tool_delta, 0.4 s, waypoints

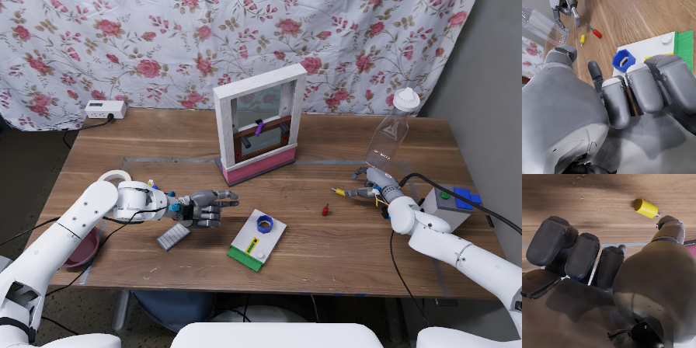R 318 908 616, -43 87 25, -49 1 -87, 58, tips -46 -134 235, -43 -204 237, -13 -144 135, 8 -147 132, 29 -154 129. L -56 798 492, 100 -2 2, 2 100 2, 21, tips -58 150 223, -58 179 224, -25 147 126, -5 153 128, 13 161 121. Camera 968, 1 81 59, 100 -2 0

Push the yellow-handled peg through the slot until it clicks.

R502499507499501499481t502495500i502505500m500500500 L500500500500500499502t500501500i500500500
